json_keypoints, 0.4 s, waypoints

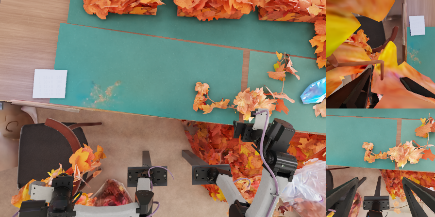R 275 -222 304, 46 -1 -89, -3 -100 -1, 90. L 61 498 289, 22 31 -93, 97 -17 17, 43. Camera 295 197 1098, 5 -10 -99, 0 -100 10
{"right": {"points": [219.2, -221.7, 410.4, 276.5, -167.5, 304.6, 272.8, -277.1, 303.4]}, "left": {"points": [34.9, 460.9, 400.4, 91.8, 492.5, 294.8, 30.7, 502.9, 283.8]}}

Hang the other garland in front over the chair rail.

{"right": {"points": [219.1, -221.6, 410.6, 276.5, -167.4, 304.8, 272.8, -277.0, 303.5]}, "left": {"points": [34.3, 475.3, 347.8, 87.4, 503.0, 239.9, 31.3, 513.4, 230.5]}}
